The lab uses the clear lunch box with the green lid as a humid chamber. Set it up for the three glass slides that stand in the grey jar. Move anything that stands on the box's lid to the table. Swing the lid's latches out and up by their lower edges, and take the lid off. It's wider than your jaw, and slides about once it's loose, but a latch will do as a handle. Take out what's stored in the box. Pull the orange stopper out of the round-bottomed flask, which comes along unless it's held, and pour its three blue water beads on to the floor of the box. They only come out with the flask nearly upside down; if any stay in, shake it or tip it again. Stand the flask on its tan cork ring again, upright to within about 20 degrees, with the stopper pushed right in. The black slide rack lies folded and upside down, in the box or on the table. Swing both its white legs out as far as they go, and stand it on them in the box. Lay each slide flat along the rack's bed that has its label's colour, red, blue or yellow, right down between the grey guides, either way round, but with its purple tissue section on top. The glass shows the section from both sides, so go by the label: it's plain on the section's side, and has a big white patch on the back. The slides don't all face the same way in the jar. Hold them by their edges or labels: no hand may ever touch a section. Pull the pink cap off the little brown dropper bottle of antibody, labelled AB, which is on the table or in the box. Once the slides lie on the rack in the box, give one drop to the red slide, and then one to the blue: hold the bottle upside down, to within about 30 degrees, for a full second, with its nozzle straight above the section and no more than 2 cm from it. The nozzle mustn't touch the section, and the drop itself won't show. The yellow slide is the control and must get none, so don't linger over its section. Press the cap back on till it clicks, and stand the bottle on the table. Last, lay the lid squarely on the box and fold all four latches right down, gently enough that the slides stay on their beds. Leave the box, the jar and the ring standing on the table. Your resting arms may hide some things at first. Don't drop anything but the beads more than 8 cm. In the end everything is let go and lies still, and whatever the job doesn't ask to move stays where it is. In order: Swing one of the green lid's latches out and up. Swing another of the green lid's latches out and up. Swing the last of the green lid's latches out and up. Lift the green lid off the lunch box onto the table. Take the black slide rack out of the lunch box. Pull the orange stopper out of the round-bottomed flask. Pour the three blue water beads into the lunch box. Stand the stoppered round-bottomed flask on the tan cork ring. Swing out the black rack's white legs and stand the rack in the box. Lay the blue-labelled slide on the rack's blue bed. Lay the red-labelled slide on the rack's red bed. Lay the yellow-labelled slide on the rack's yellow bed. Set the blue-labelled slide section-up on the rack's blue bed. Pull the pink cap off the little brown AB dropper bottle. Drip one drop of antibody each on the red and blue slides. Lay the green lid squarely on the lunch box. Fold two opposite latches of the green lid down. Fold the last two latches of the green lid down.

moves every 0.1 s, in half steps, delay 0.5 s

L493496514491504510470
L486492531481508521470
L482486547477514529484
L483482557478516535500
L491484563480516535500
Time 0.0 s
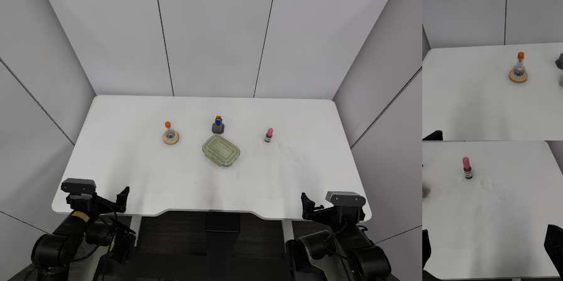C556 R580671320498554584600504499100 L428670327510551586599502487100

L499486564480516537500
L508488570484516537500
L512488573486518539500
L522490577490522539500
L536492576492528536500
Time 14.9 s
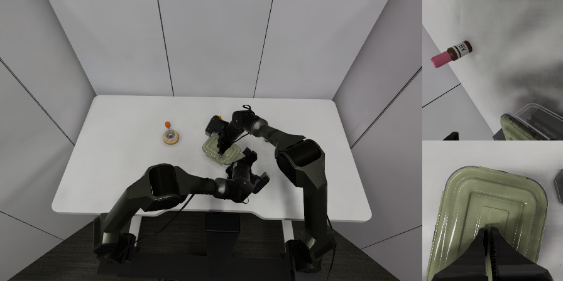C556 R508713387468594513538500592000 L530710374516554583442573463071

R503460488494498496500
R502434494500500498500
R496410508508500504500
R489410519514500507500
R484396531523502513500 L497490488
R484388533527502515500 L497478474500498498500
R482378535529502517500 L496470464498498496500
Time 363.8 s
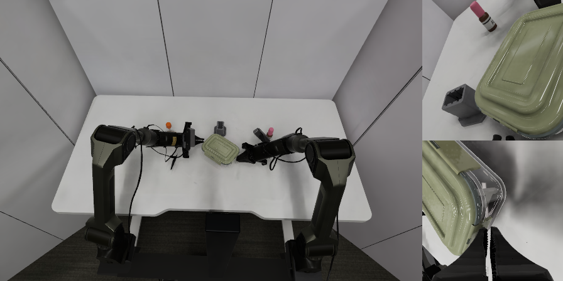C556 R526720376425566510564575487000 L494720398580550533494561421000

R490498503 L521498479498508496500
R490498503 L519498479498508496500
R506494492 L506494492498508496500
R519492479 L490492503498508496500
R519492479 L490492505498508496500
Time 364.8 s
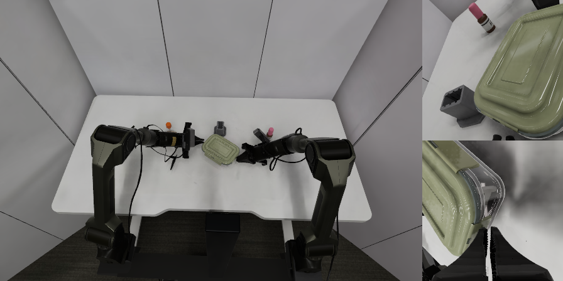C556 R527720375426566510565575487000 L494720397581550530493560420000

R509486484 L479472523504494500500
R507498488 L483484521504494500500
R505500488 L483488521504494500500
R505500488 L483488521504494500500
R505500490 L483488521504494502500
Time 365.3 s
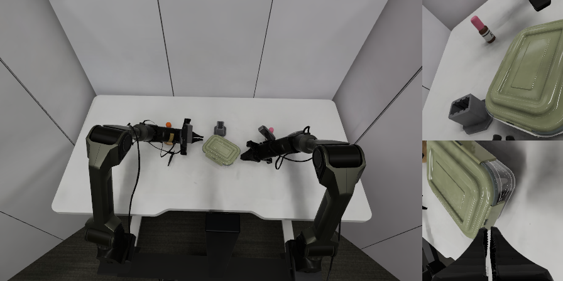C556 R530712374425566512565576489000 L493714397583549526490559420000

R506502492 L487488517
R504502494 L491492512
R502500496 L494498506
L496502504
L496504502
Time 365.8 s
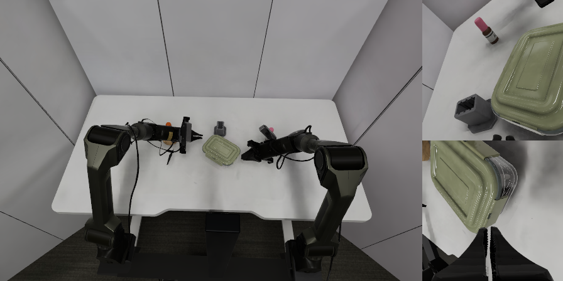C556 R530710373425566511565575488000 L492713398583549527491559420000

hold
hold
hold
hold
R515478489500500500540 L489482521502486500540
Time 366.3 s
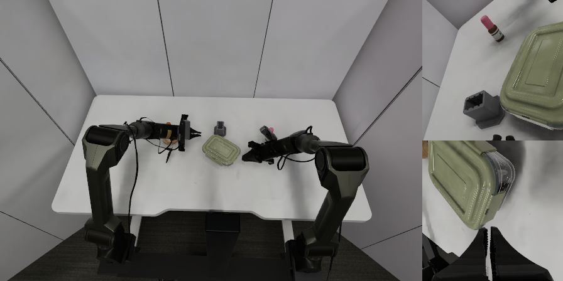C556 R531710372426566510565575488000 L491711400582549529492560421000

R533456480502500502540 L478464541506472502540
R544444468502500502540 L470456548506464502540
R548442459500498500540 L466456546504462500540
R546446458498498500535 L466464538502464498535
R542452458498498498519 L458460536500460498520
R538458456498500498505 L450454539500454498506
R525476471 L461468526500466498500
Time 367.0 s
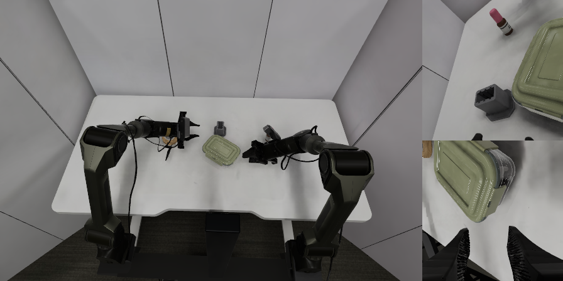C556 R534706370425566511565575488038 L489708404579549537497563422038

R511490485 L457466522498464496500
R502498496 L451464519496460494500
L439456515496454494500
L432454511494450492500
L432460499490450491500
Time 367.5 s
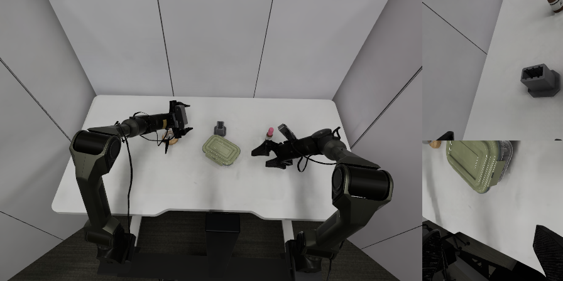C556 R543695362426566511565575489079 L480698414565548559517566427080

L431464491487450489500
L433470481485452487500
L435474473483452487500
L436482463481454485500
L440488455479456485500
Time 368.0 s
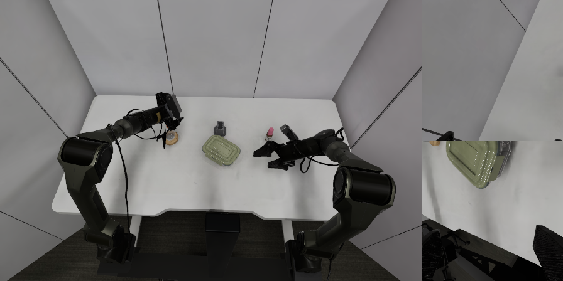C556 R544694361426566511565575488079 L468688419546547575539566435080

L443494445475458483500
L449498439473460481500
L458504428471466479500
L464508420469466478500
L472514413469468478500
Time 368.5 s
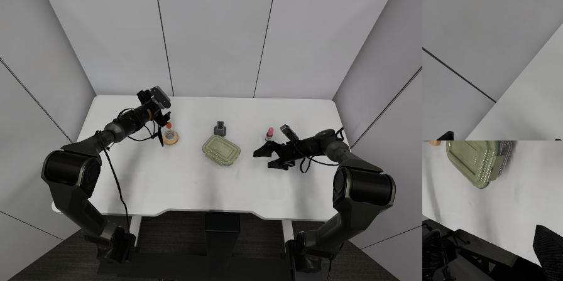C556 R544694361426566511565575488079 L453680415522551583563558448080

L477516409467470476500
L491516434477480483500
L499518434475484481500
L502518426473484479500
L505516434477486481500
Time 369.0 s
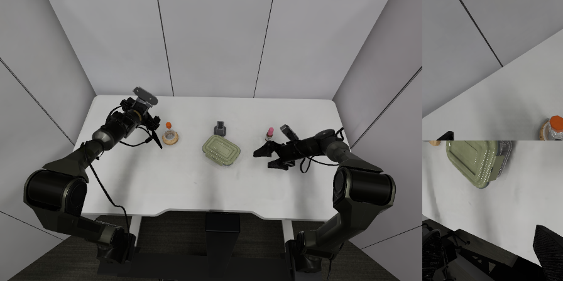C556 R544694361426566511565575488079 L442677402506563577583540461080

L509518433477488483500
L513516435477492483500
L515516437477492483500
L515514445479494485500
L514514453483496489500
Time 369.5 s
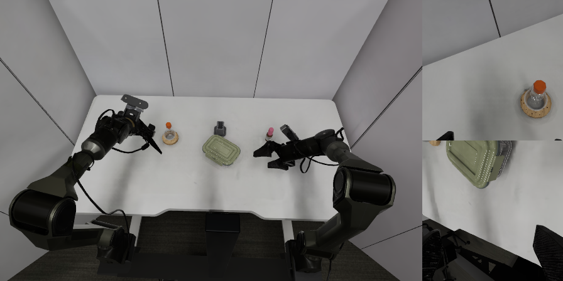C556 R544694361426566511565575488079 L439678387503575566593523470080

L514512461485498489500
L512512469490498491500
L513510473490500493500
L511510475492500494500
L511510475492500494500
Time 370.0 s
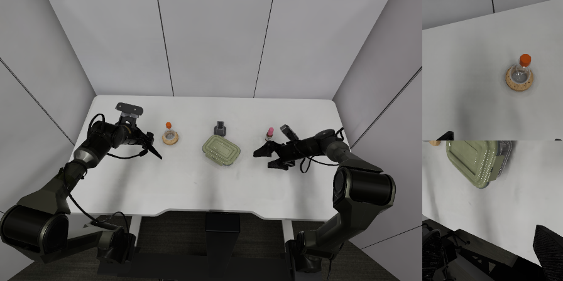C556 R544694361426566511565575488079 L440679375506582557596510475080

L511510475492500492500
L511510479492500494500
L509508486494500496500
L506508492
L506508494
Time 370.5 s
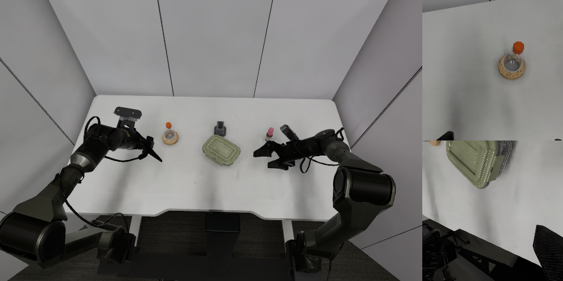C556 R544694361426566511565575488079 L441680370509585552597504477080

L506508496
L506508496
L506506496
L504504498
hold
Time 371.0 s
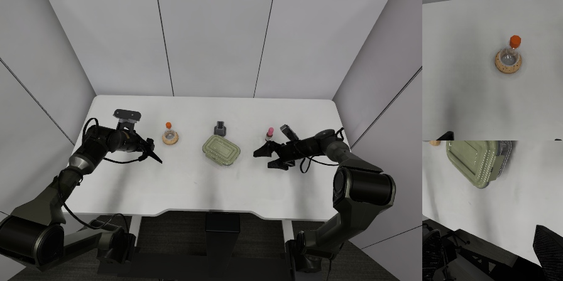C556 R544694361426566511565575488079 L442680368511586550598501478080

hold
hold
hold
hold
hold
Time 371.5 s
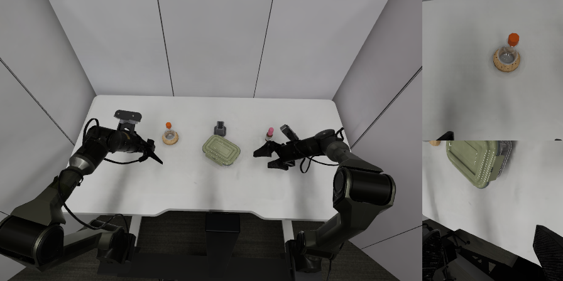C556 R544694361426566511565575488079 L442681367511586549597500478080

hold
hold
hold
hold
hold
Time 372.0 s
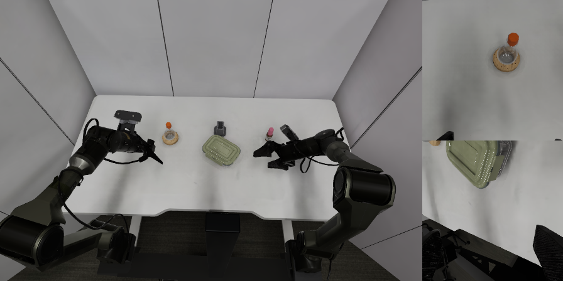C556 R544694361426566511565575488079 L443681367511586549597500478080

hold
hold
hold
hold
hold
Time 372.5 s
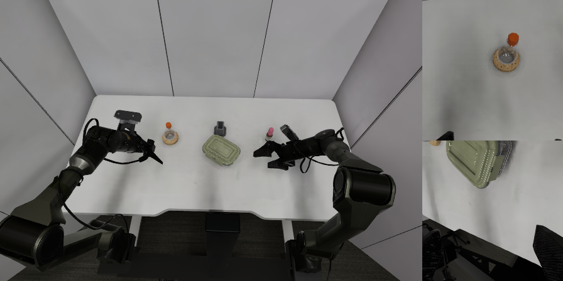C556 R544694361426566511565575488079 L443681367511586549597500478080

done
